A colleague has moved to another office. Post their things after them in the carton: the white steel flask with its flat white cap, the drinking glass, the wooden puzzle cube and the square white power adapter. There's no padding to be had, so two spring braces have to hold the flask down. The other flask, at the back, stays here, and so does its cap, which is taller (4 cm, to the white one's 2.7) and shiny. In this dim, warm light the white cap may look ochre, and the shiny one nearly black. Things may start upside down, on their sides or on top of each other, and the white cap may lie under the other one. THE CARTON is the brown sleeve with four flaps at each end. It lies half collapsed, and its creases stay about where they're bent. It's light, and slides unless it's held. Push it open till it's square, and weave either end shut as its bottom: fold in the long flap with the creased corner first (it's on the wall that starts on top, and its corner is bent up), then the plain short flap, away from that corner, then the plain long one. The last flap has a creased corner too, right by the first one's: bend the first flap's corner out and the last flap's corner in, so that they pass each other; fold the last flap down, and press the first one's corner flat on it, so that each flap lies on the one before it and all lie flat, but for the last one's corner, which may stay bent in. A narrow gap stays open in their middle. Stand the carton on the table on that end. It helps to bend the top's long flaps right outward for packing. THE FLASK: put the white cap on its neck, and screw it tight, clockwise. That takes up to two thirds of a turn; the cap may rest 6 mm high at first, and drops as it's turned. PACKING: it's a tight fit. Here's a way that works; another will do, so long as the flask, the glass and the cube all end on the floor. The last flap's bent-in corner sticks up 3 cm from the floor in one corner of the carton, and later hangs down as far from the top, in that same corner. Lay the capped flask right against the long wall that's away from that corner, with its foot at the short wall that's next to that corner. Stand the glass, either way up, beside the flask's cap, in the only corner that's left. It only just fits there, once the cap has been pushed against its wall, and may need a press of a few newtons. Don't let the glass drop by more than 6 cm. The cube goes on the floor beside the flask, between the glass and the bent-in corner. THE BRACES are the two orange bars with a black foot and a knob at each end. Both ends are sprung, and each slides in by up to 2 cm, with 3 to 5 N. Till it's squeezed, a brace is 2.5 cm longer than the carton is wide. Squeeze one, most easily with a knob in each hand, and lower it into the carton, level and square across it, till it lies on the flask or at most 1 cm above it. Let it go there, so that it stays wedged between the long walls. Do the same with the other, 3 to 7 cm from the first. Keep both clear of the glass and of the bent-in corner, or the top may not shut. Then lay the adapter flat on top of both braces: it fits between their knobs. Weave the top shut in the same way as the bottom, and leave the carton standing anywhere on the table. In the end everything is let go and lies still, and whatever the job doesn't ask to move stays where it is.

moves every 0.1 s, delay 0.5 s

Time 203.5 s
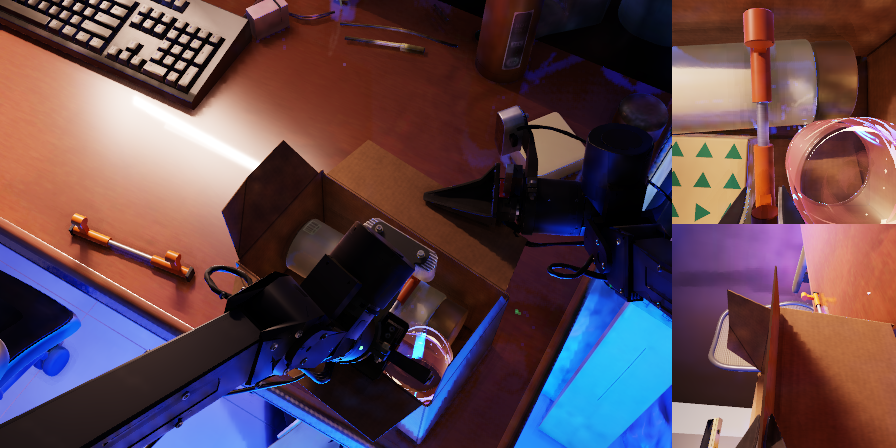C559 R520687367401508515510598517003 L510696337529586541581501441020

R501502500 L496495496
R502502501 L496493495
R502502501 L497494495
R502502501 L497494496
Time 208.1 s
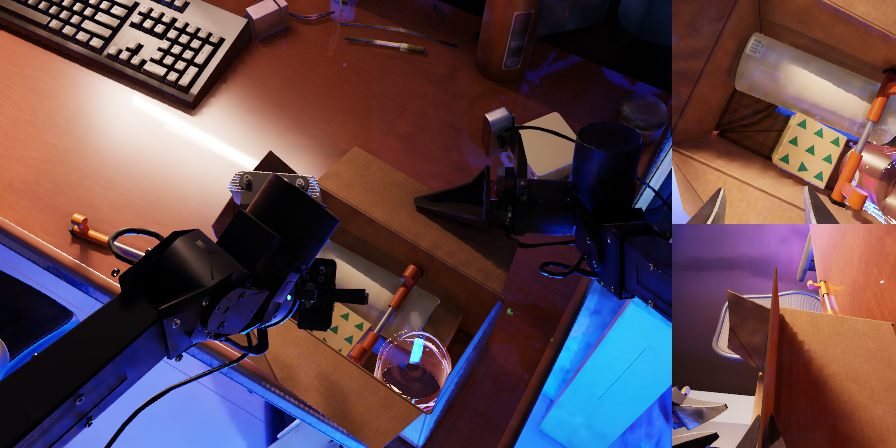C559 R518687366401507510509598518003 L485679339510587548599495489040

R503501502 L475500504493487500500
R503501502 L476502504493487500500
R504501502 L473503506492484499500
R504501502 L466506511491480499500
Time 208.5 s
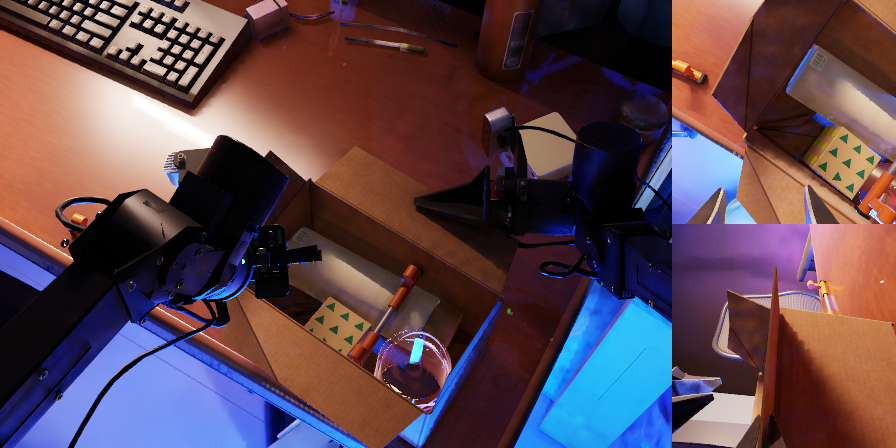C559 R518687366401507510509598517003 L475675342503589545600493507040

R503501502 L468508510491479499500
R503501502 L474513510491480498500
R504501502 L477515510492479498500
R504501502 L481520511492479498500
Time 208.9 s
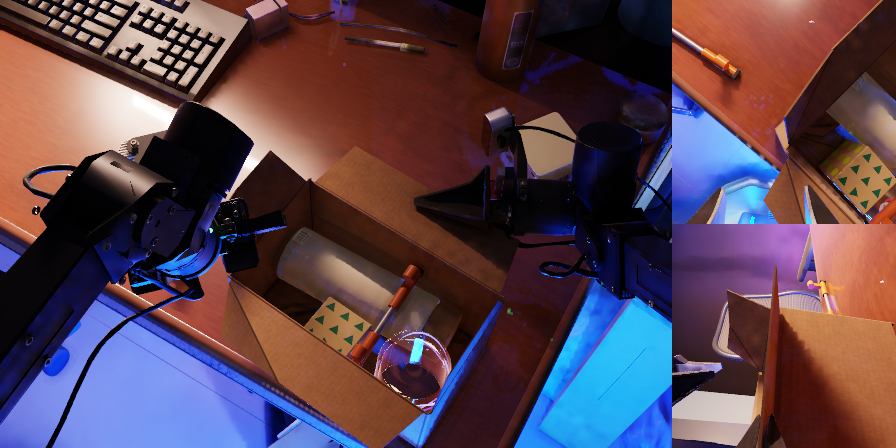C559 R518687366401507510509598517003 L465674346497592539597493525040

R503501502 L484522511492479498500
R503501502 L489527511493478498500
R504501502 L493530512494478498500
R504501502 L499535512494479498500
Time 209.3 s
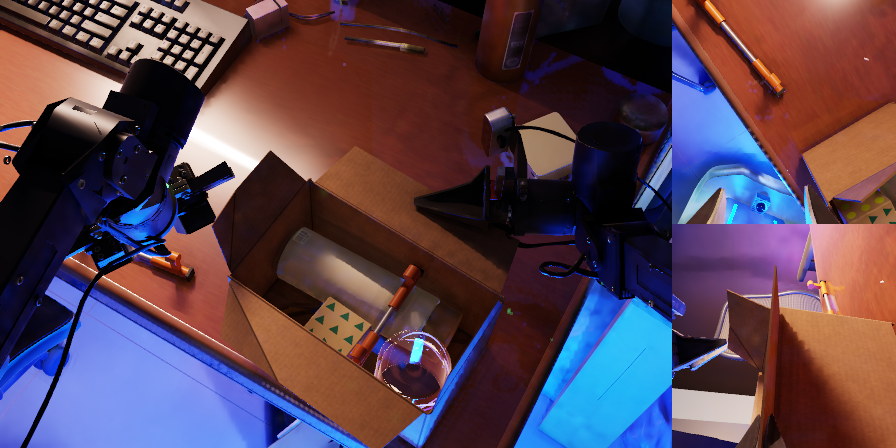C559 R518687366401507510509598517003 L454676352489595530587494550040

R503501502 L501534511495481498500
R503501502 L502527507496485499500
R504501502 L503521506497488499500
R504501502 L504519505498490499500
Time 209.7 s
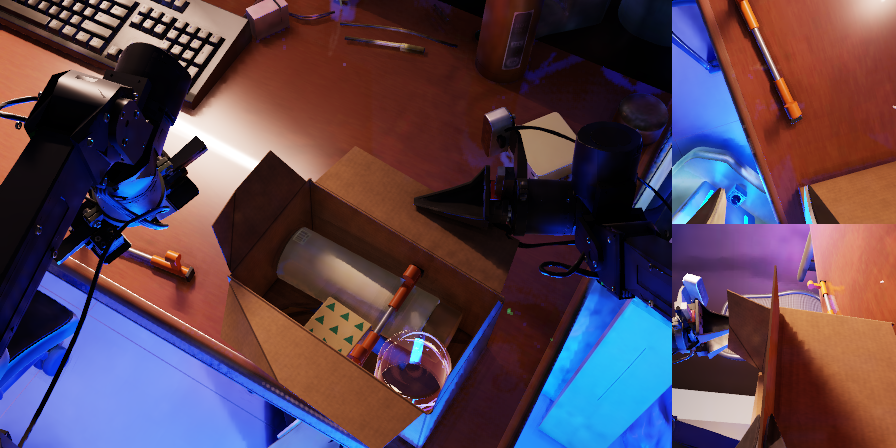C559 R518687366401507510509598517003 L448684358484597521570496571040

R503501502 L504518503497492499500
R503501502 L504515501497494499500
R504501502 L504513500497495499500
R504501502 L503511499498496499500
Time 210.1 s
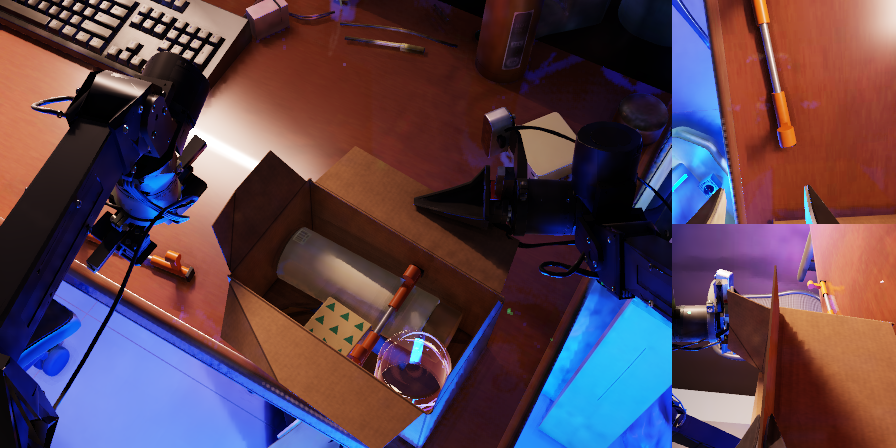C559 R518687366401507510509598517003 L449695362482597513553498585040

R503501502 L503510500498497500500
R503501502 L503510499498497500500
R504501502 L503511499497497500500
R504501502 L501510498497497500500
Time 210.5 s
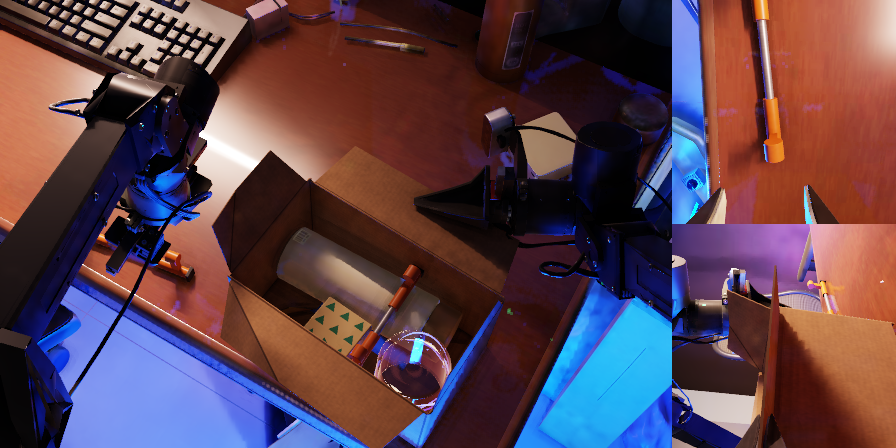C559 R518687366401507510509598517003 L449700364482598511545499589040

R503501502 L500507497497498500500
R503501502 L501504496
R504501502 L501503496
R504501502 L500504496
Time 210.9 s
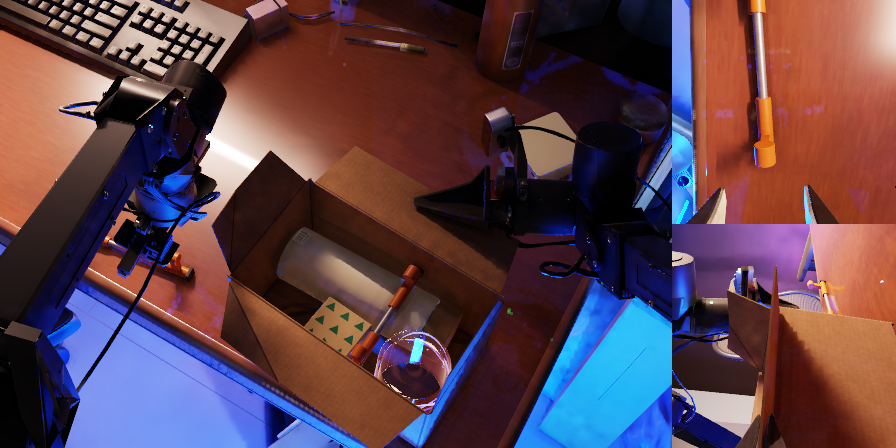C559 R518687366401507510509598517003 L450703365482598510541498591040

R503501502 L500504496
R503501502 L500504495
R504501502 L500504495
R504501502 L500504495
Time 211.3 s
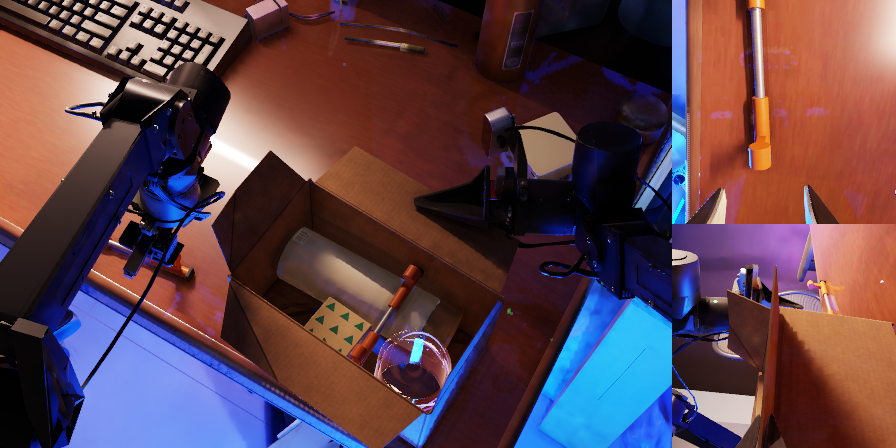C559 R518687366401507510509598517003 L451704366482598510539498592040

R503501502 L500503495
R503501502 L500503495
R504501502 L500503495
R504501502 L500503495
R503501502 L500503495
R503501502 L500503496
R504501502 L500503497
R504501502 L500502499
R503501502
R503501502
R504501502
R504501502
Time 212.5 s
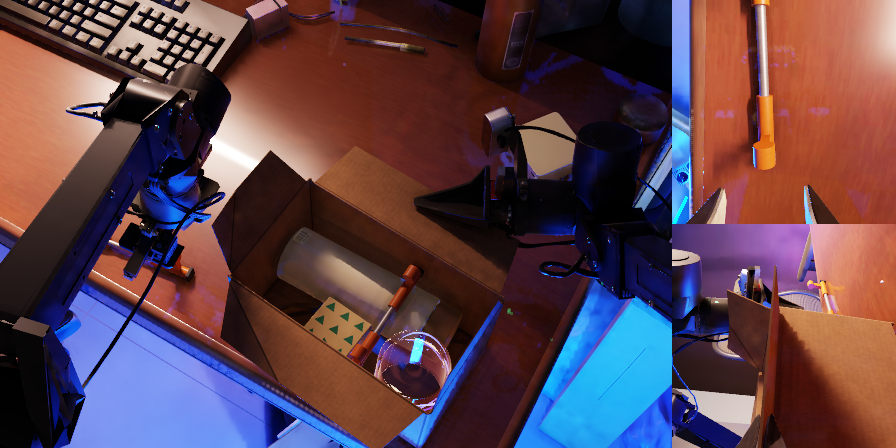C559 R518687366401507510509598517003 L451704365482598508539500592040

R503501502
R503501502
R504501502
R504501502
R503501502
R503501502 L499509501
R504501502 L497519501
R503501502 L496523503
R503501502 L495520505
R504501502 L496515505
R504501502 L497512504
R503501502 L499506503
R503501502 L499503502
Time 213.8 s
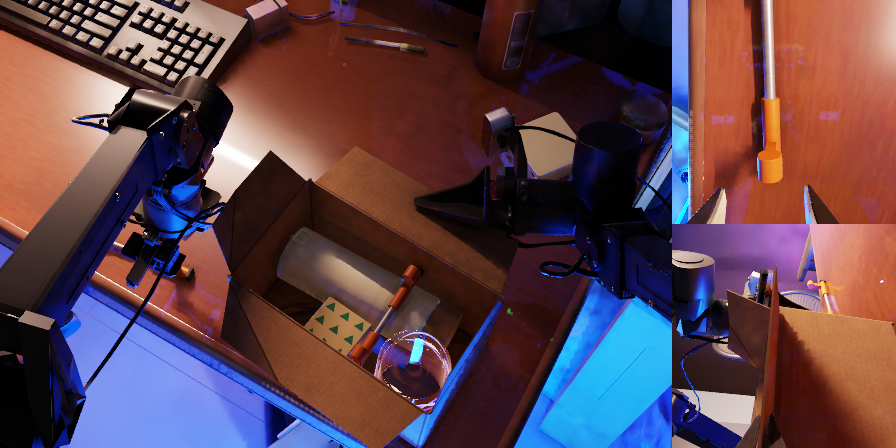C559 R518687366401507510509598517003 L450709364481598506539502592040

R504501502 L499501501501501500460
R504501502 L499500501500501500460
R503501502 L499499501501500500474
R503501502 L499499501501500500488
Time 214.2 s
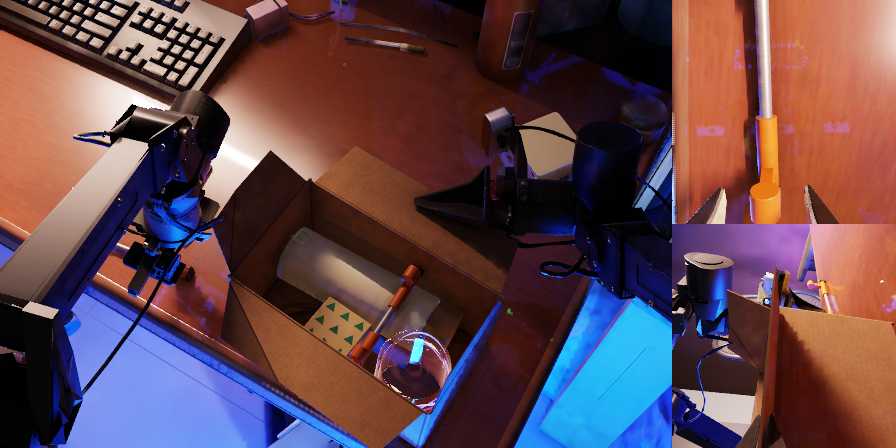C559 R518687366401507510509598517003 L449715365482598507539501592040

R504501502 L498499501500500500488
R504501502 L498498501501500500488
R503501502 L498492498
R503501502 L497485495
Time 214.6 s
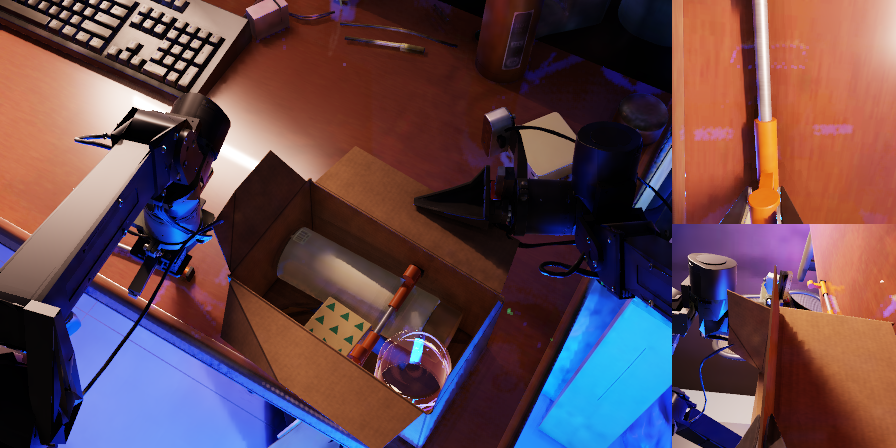C559 R518687366401507510509598517003 L450715365482598507539501592013

R503501502 L497479492
R504501502 L497477492
R504501502 L498485494
R502501502 L499493497
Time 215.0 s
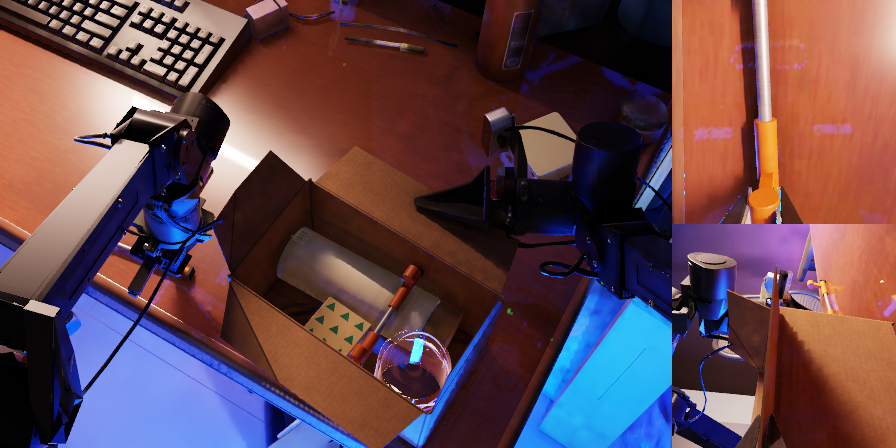C559 R518687366401507510509598517003 L449715365482598507539501592013

R502501502 L499496500
R502501501 L499496500
R503501501 L499496500
R503501502 L499496500
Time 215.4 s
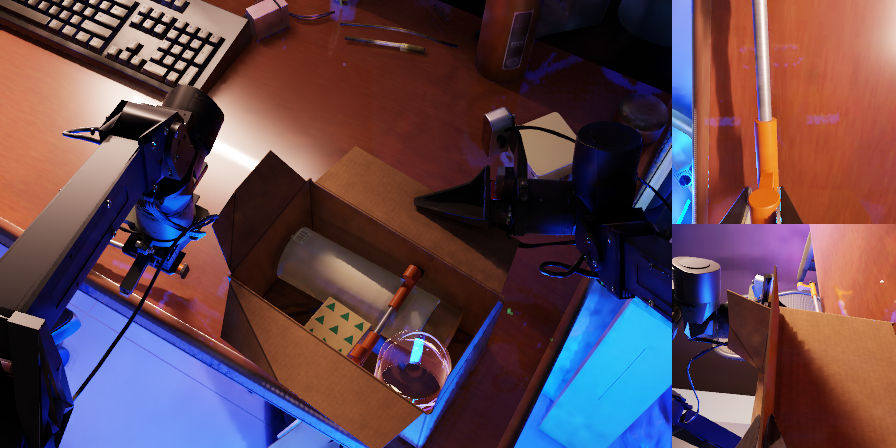C559 R518687366401507510509598517003 L449710363482598507539501592013

R502501502 L499496500
R502501502 L499496500
R502501501 L499497501
R503501502
R503501502
R502501501
R502501501
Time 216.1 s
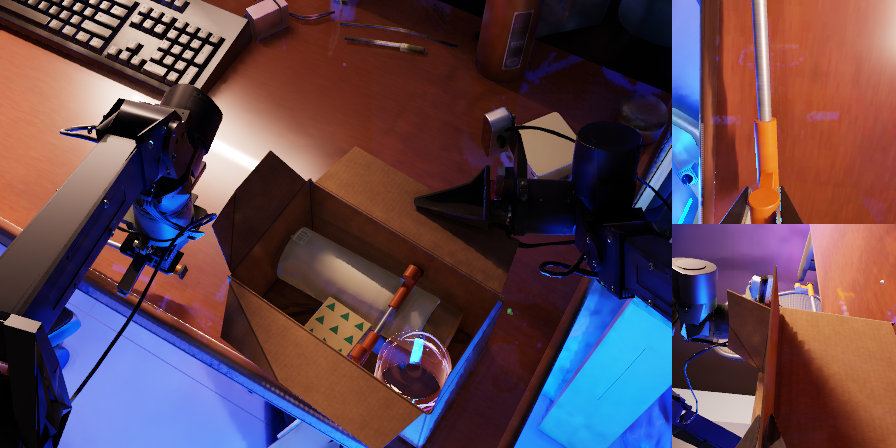C559 R518687366401507510509598517003 L449709362482598507539500592013

R502501502
R503501502
R503501502
R502501501
R502501501
R503501502
R503501502
R502501501
R502501501
R502501501
R503501502
R503501502
R502501501 L493503507
R502501501 L485506515
R502501501 L480510520
R502501502 L480511520
R502501501 L485510516
R502501501 L488511513
R502501501 L495512506
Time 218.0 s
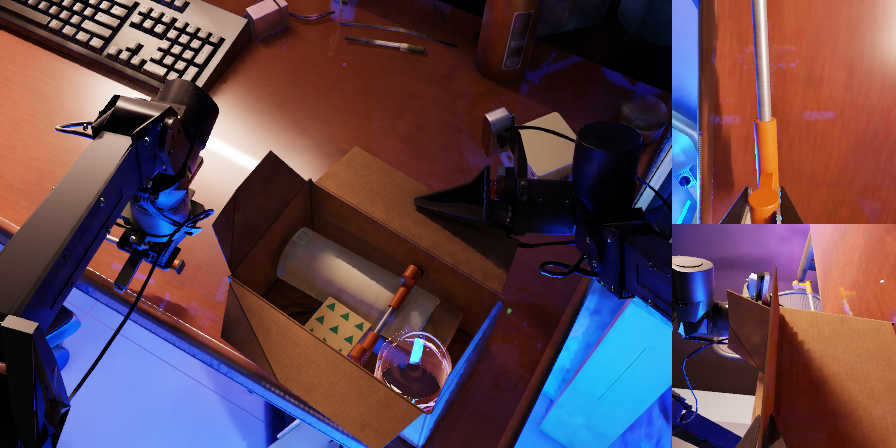C559 R518687366401507510508598517003 L447708364482598508539499592014

R502501501 L500512502
R502501501 L503508501
R502501501 L503505501
L503504500500500499514
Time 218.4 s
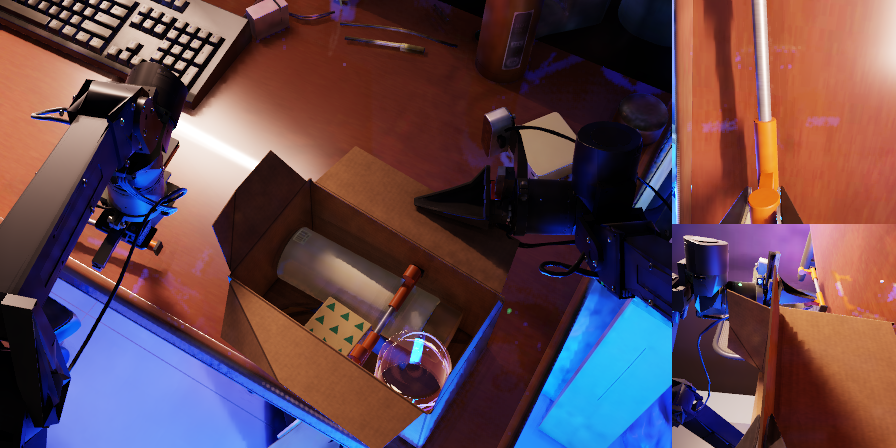C559 R518687366401507510508598517003 L440711372481598508539500592014

L503504500500500499512
L503503501500500499509
L503502501
L503502501
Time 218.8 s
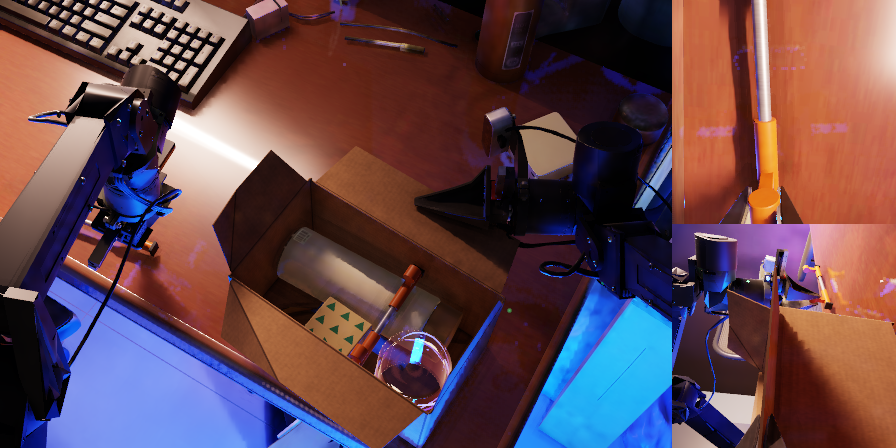C559 R518687366401507510508598517003 L438714373481598508539500592014

L503503500
L503503499502500506500
L502503500505500514500
L502501501508500519500
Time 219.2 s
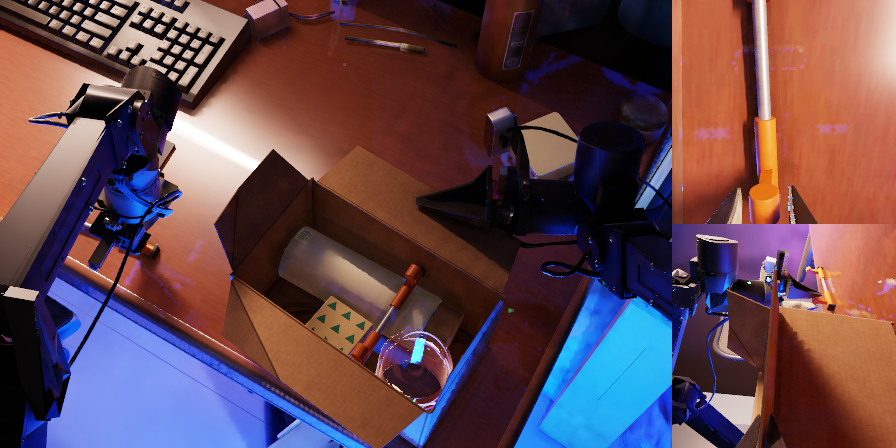C559 R518687366401507510509598517003 L438714373481598508539500592024

L501497503510499519500
L499497503508498512500
L498497503505498505500
L499497503
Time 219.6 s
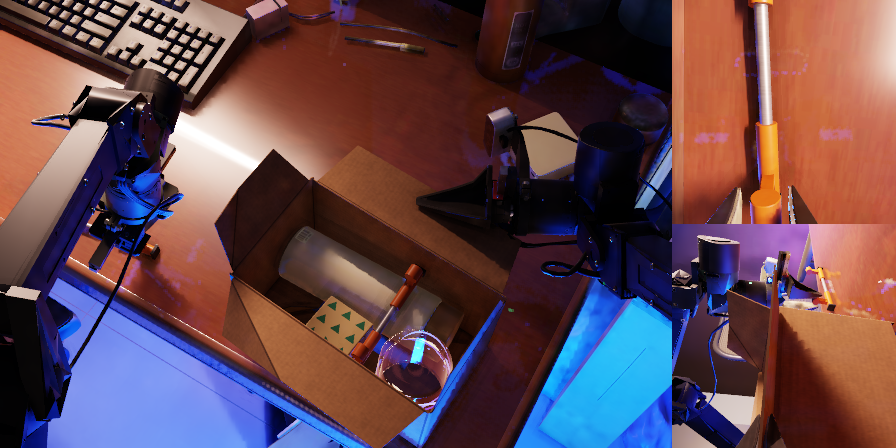C559 R518687366401507510509598517003 L438715372476597508539502592024

L500498502
L500499501501500500476
L500499501501500500476
L500499501501500500488
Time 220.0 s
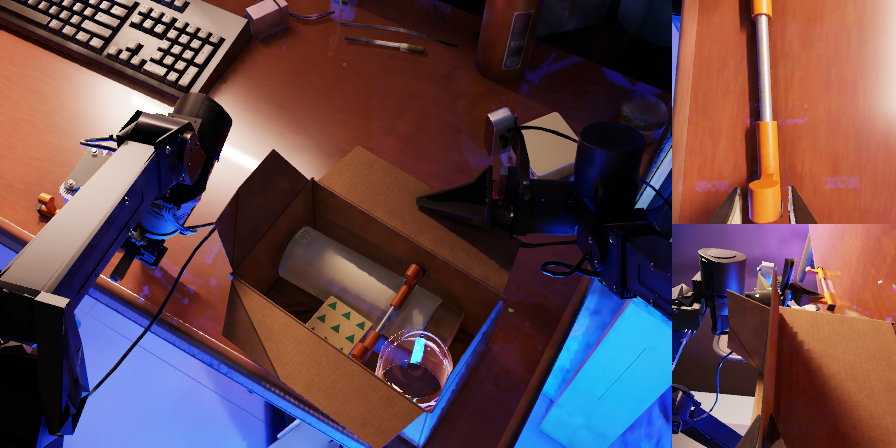C559 R518687366401507510509598517003 L438715372458589516540502592024

L500499501501499500488
L500499501501499500488
L500492501
L500485501
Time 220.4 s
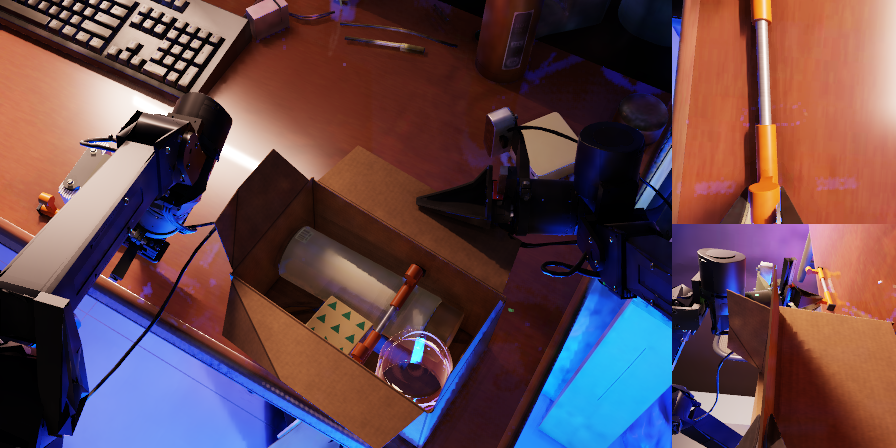C559 R518687366401507510509598517003 L438715373458589517540501592013

L500481500
L500480498
L499487498
L499494498
L500498499
hold
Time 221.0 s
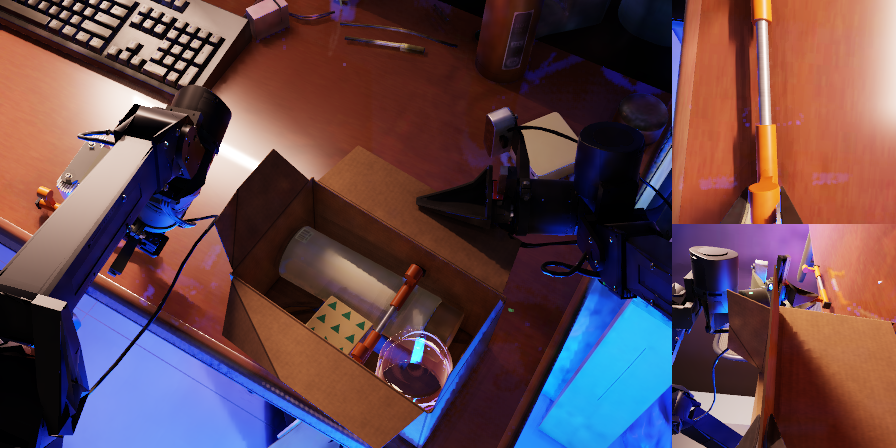C559 R518687366401507510509598517003 L438712373458589518540500592013

hold
hold
hold
L500509500
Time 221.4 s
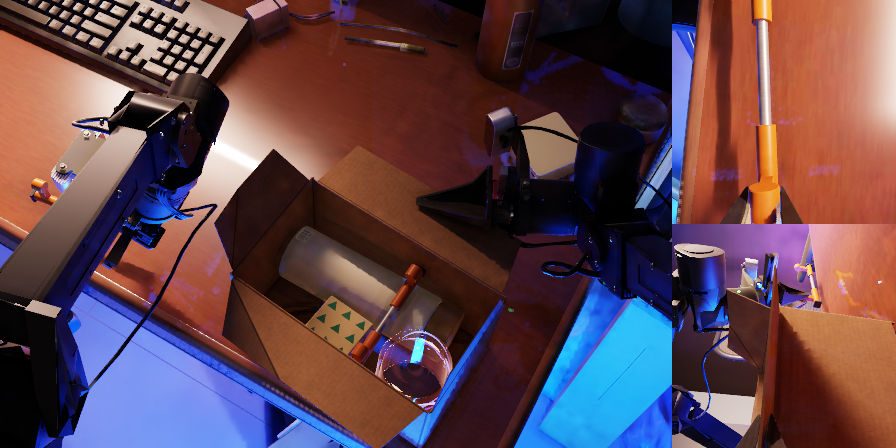C559 R518687366401507510509598517003 L438708373458589517540501592013

L501519501
L501522502
L502519503
L502513501
L501508501
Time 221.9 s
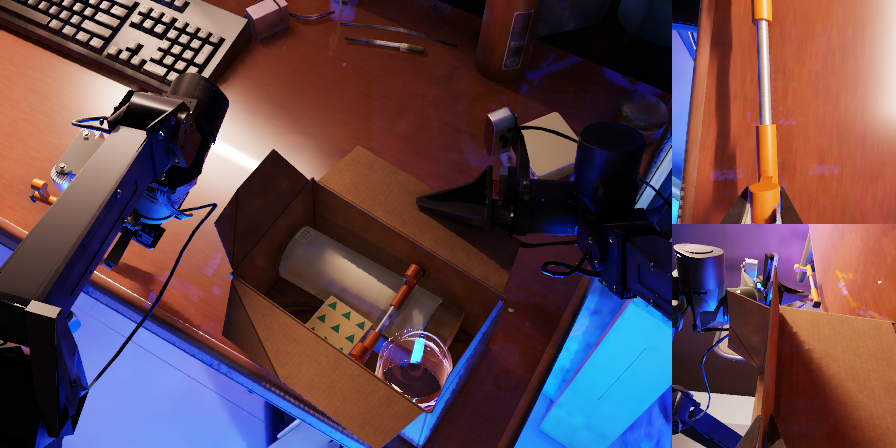C559 R518687366401507510509598517003 L438708373458589517539501592013

L501504501500500499514
L501504500499500499510
L501504500499501499507
L501504500
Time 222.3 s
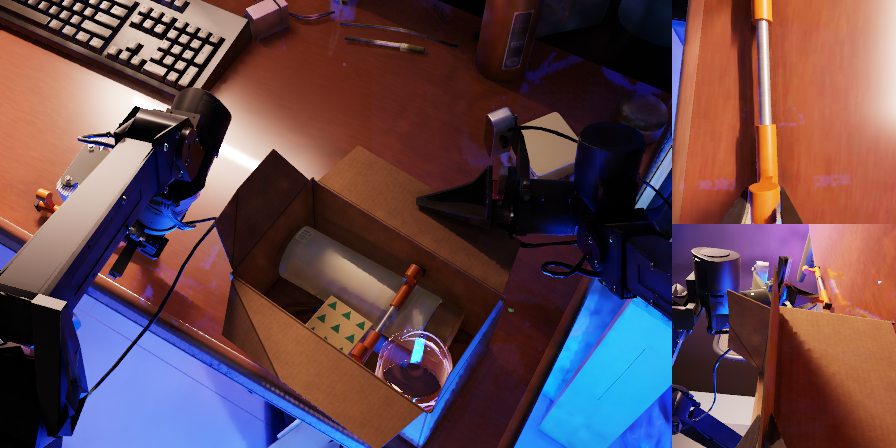C559 R518687366401507510509598517003 L438713373458589518539500592013

L501505499
L501504499
L498503501499500500500
L496501503
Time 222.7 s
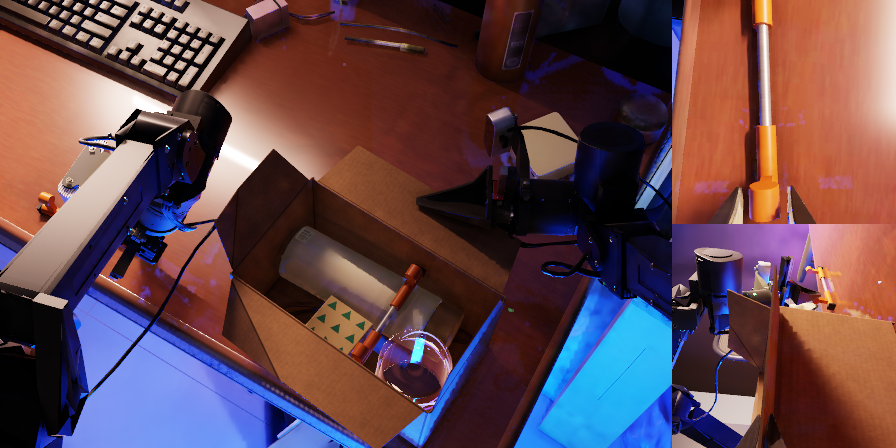C559 R518687366401507510509598517003 L438714373458589518539500592023

L496502502
L497504500
L500505499499500500478
L500505499499500500478
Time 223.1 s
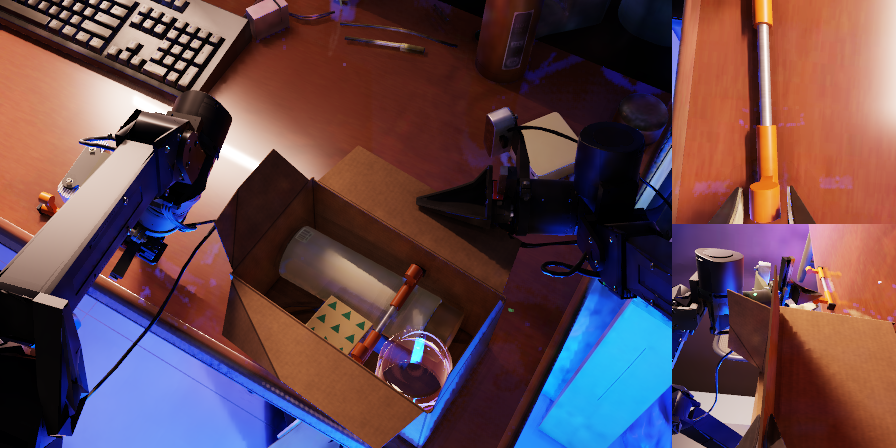C559 R518687366401507510509598517003 L438714373458589518539500592023

L500505499499500500488
L500505499499500500488
L500505499499500500488
L500494499
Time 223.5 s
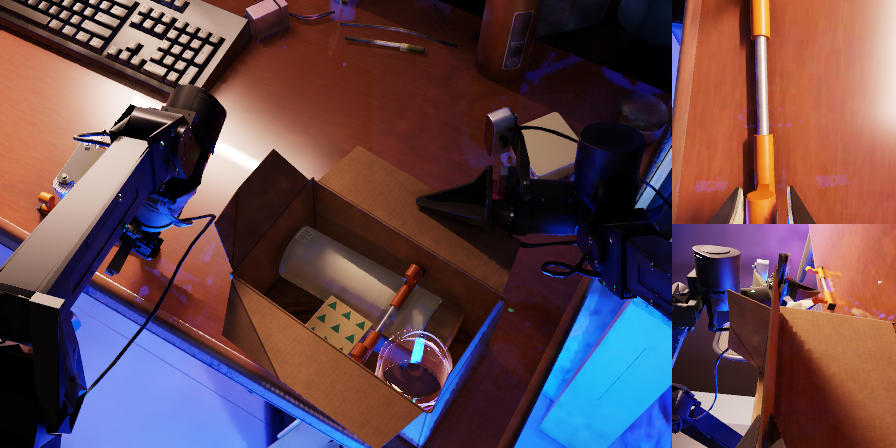C559 R518687366401507510509598517003 L437713374458589518539499592018

L500483499
L502469495499507499490
L504462491499513499490
L509455488499519499490
L514454486499523498490
L520457482498525498490
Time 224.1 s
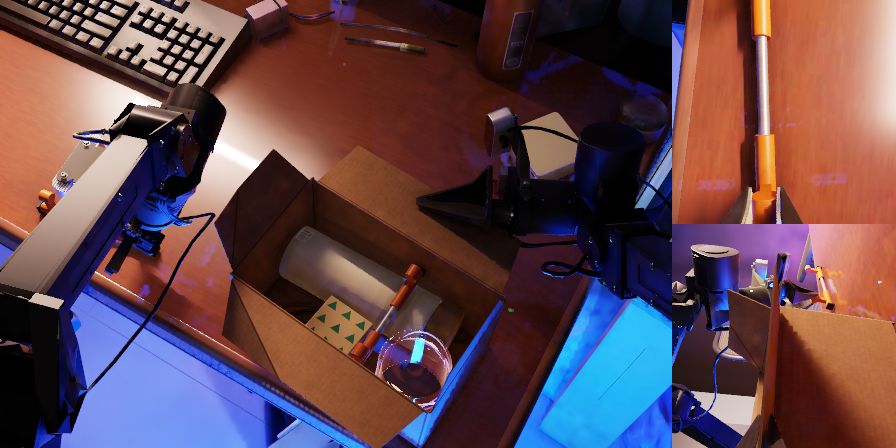C559 R518687366401507510509598517003 L437711374458589518539499592013

L523458481499525498490
L527461480499525499490
L529463479499524499490
L532466478498524499490
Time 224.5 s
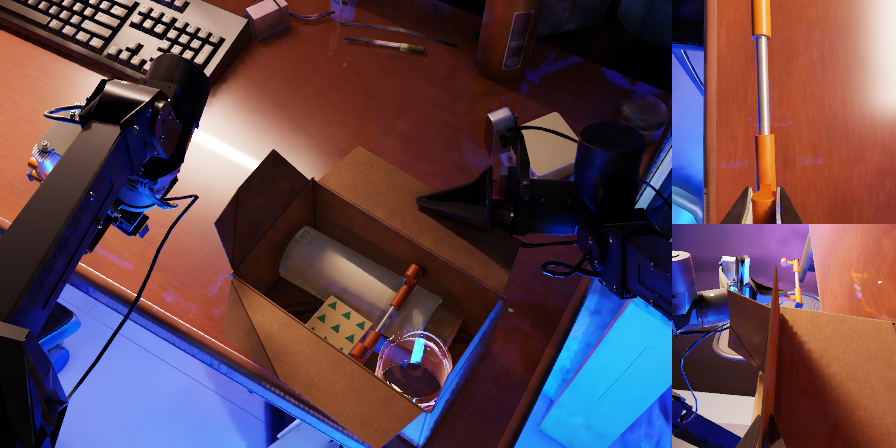C559 R518687366401507510509598517003 L438695372461589525552498586013

L534467477498524499490
L536472476498525500490
L538476475497525500490
L537482476496524500490
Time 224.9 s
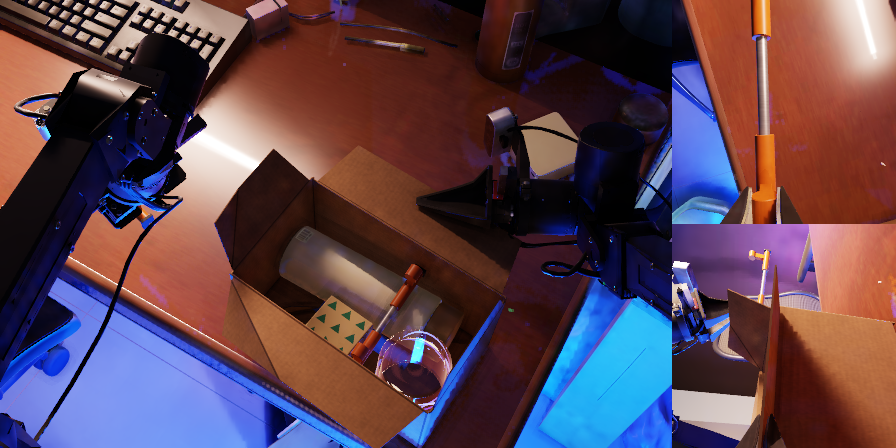C559 R518687366401507510509598517003 L446679365471589536574498567013

L535487477496522500490
L525493484497516500490
L525497484496516500490
L529499482495519500490
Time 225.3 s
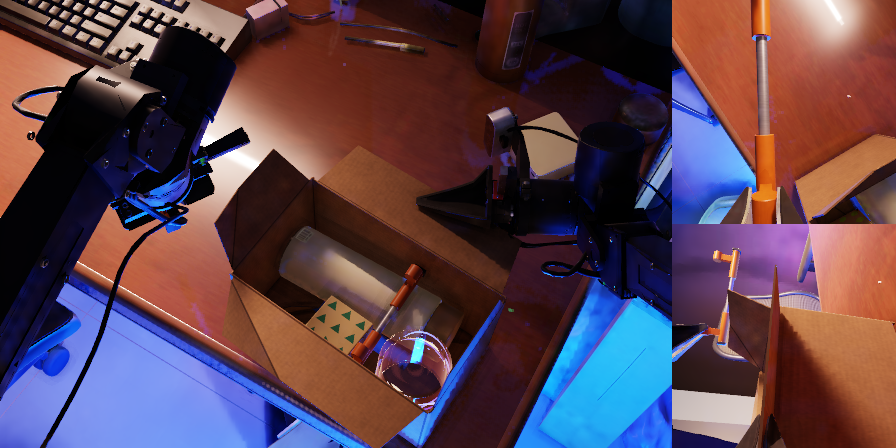C559 R518687366401507510509598517003 L458666357482589542590498543013

L533504479494523500490
L532509480493524501490
L528514482492524501490
L525517483492523501490
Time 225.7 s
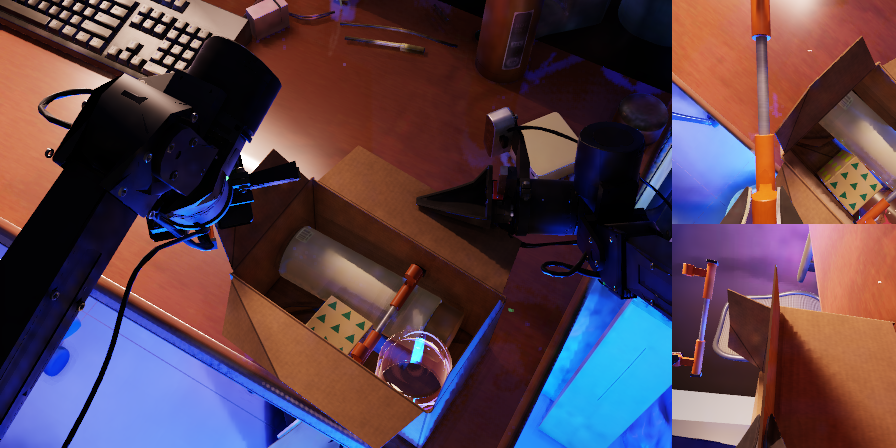C559 R518687366401507510509598517003 L469660349490590542598501520013

L523522485491523501490
L521523488492523501490
L518525490492522500490
L514525492493519500490
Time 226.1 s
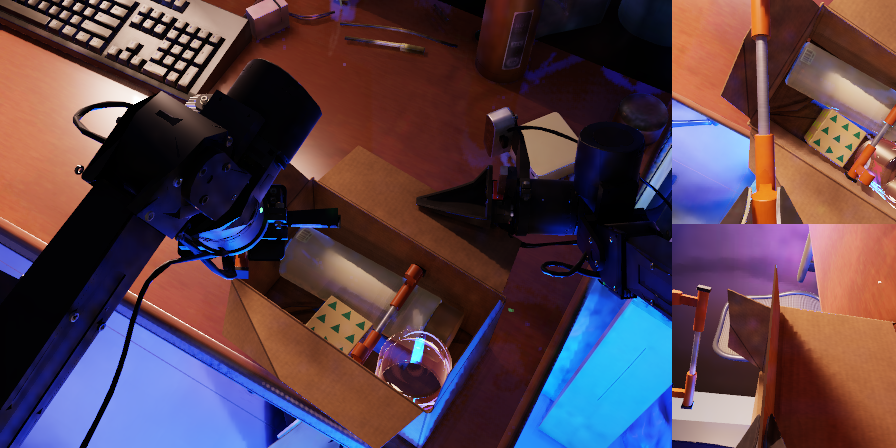C559 R518687366401507510509598517003 L479661341499593537600504494013

L512521494494516499490
L510516497495513498490
L508514498496510498490
L507513498496508498490
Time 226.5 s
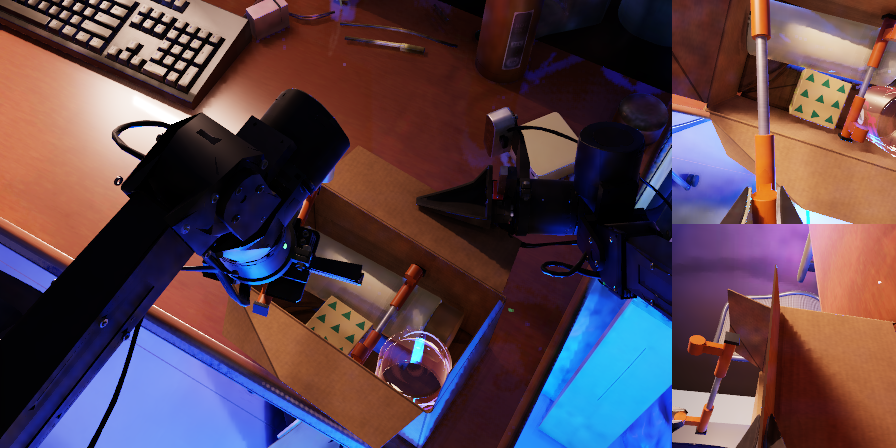C559 R518687366401507510509598517003 L485669336503596526595506468013

L506512498496507498490
L506511499497506498490
L507512499497506499490
L507512499497506498490
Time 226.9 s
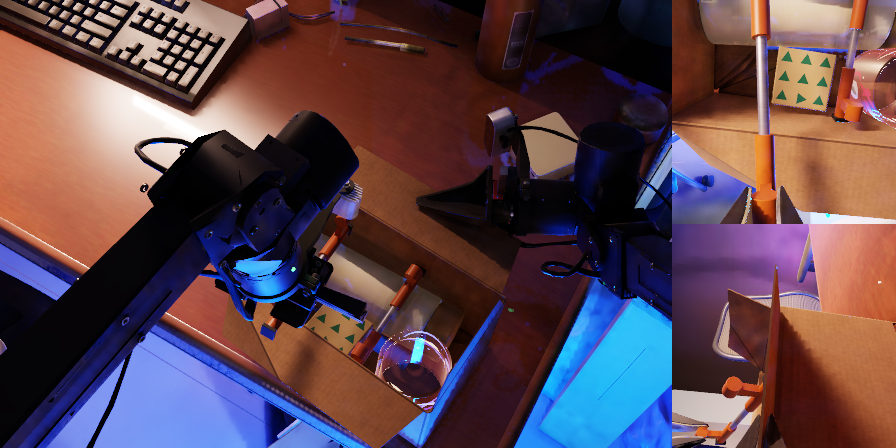C559 R518687366401507510509598517003 L487676333506598519588504452013

L506510499497505498490
L506507499497504498490
L505504500498502498490
L505504499498501498490
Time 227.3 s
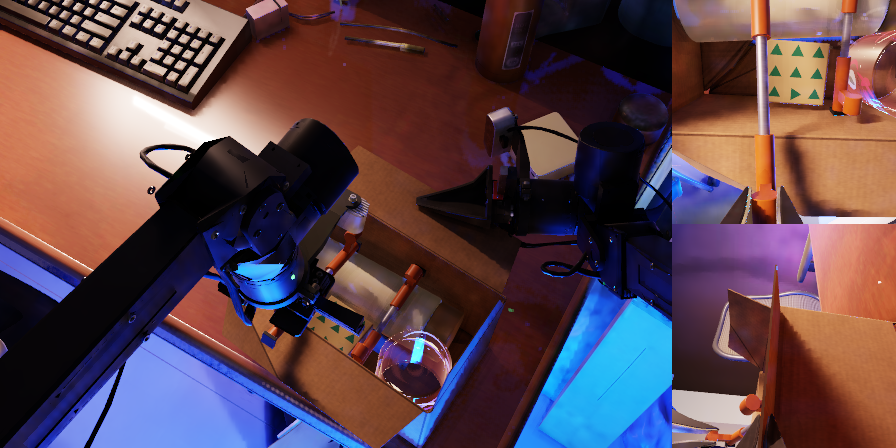C559 R518687366401507510509598517003 L487679332506599516584503446013

L505503499
L505503499
L505504499
L505503499
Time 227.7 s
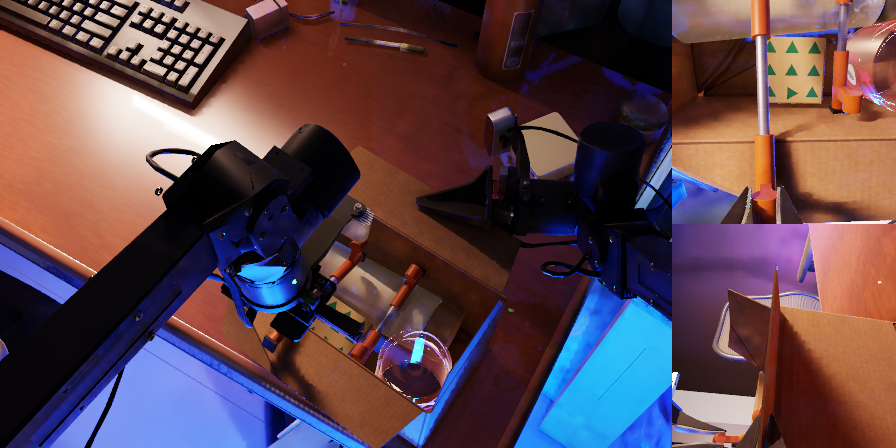C559 R518687366401507510509598517003 L488681332506599514581503442013

L505503499
L505503499
L505503499
L505503499
L503503499
L503503499
L503503499
L503503499
L503503499
L503503499
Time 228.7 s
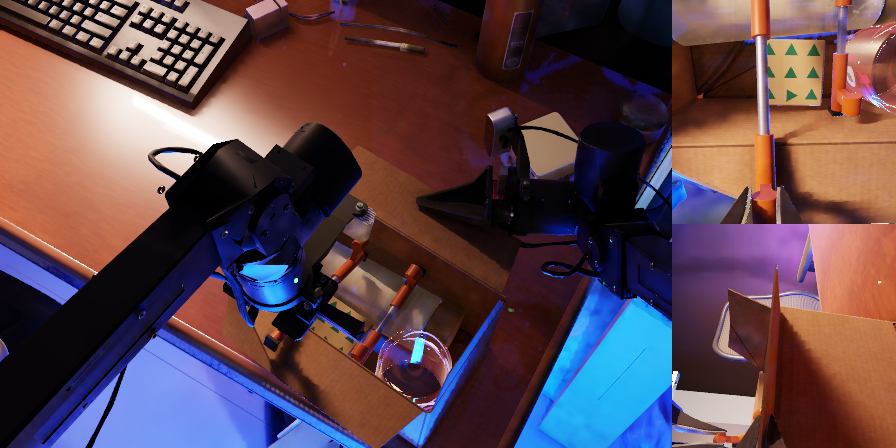C559 R518687366401507510509598517003 L488681332507599513581502442013

L503502499
L502502498
L501502498
L501502499
L501502498
L501502498
L501502498
L501501498
L503502503497500498490
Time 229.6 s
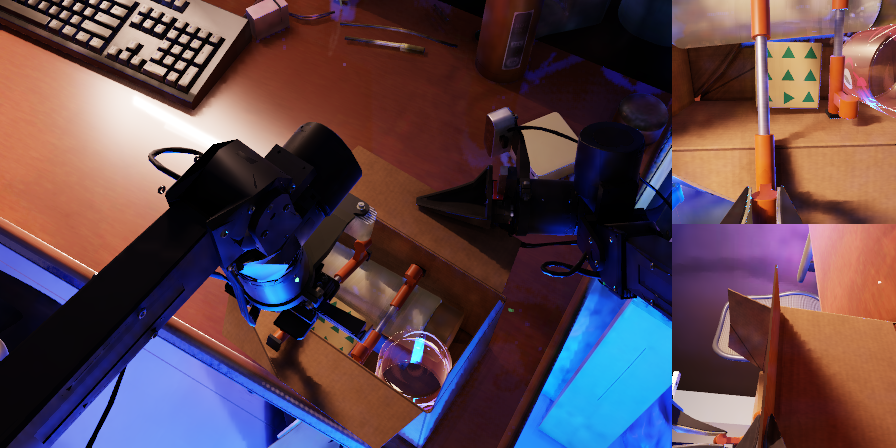C559 R518687366401507510509598517003 L489681332508599513581502442013

L505503508494500497490
L506503511494500497490
L505502510495500498490
L505500509497500499490
L506498510500500499490
R499499499 L507497512503500498490
R498499498 L509496515505500496490
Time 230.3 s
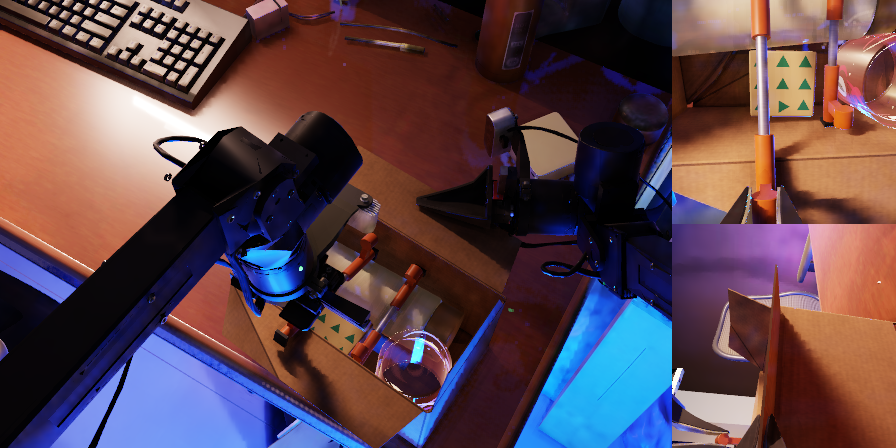C559 R519687366401507511509598517003 L491682334510599509582497442013

R498499496 L513498520506500496490
R496498494 L516499524506500496490
R494497492 L518499527507500495490
R493497491 L517499527508500495490
